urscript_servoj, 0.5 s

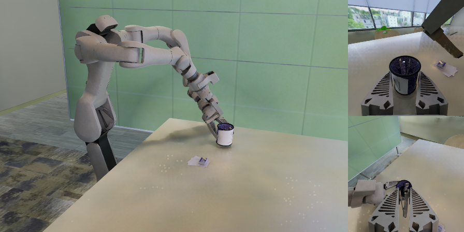R joints 27 -34 -103 -108 129 -28 -40, 568 100 208, 45 42 -79, 59 -80 -9, 35. L joints -24 62 148 -104 -79 -21 7, 591 142 68, 66 -54 -52, -64 -77 0, 93. Camera 967 -1668 838, -32 88 -34, 94 34 0
servoj([0.4654, -0.5922, -1.8052, -1.8800, 2.2453, -0.4953, -0.7001]) # right
rq_move(181) # right
servoj([-0.4137, 1.0785, 2.5751, -1.8204, -1.3830, -0.3710, 0.1172]) # left
rq_move(57) # left

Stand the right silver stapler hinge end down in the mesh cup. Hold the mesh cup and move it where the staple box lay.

servoj([0.3406, -0.7062, -1.8177, -2.0076, 1.9491, -0.2514, -0.6092]) # right
rq_move(191) # right
servoj([-0.2913, 0.9980, 2.5213, -1.7151, -1.3511, -0.4828, 0.0688]) # left
rq_move(68) # left
